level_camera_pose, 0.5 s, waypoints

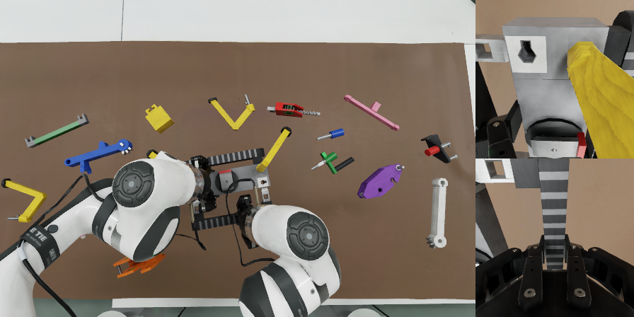R 9 705 -90, -28 96 -4, 16 1 -99, 25. L -66 696 7, 26 97 0, -18 4 98, 69. Camera 748, 0 99 11, 100 0 0
R502676228472596496516501401025 L483674252526597500482504598069

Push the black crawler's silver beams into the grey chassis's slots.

R502677229473596495517500401000 L484674252526597500482504598029
